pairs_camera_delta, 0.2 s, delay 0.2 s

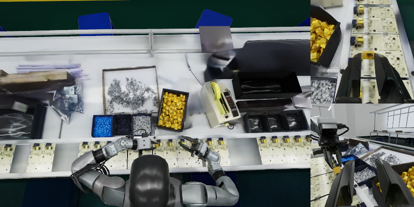R 128 175 866, -87 -49 -3, 45 -83 33, 28. L -5 211 902, 84 17 52, 2 94 -34, 16. Camera 1079, 1 -34 -94

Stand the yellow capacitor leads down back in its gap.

R: position x=+9 y=-1 z=+1 rotation rx=+0.1 ry=+1.3 rz=+0.9 grip=+1 | L: position x=+12 y=+12 z=+26 rotation rx=-1.3 ry=-19.5 rz=+6.5 grip=-16
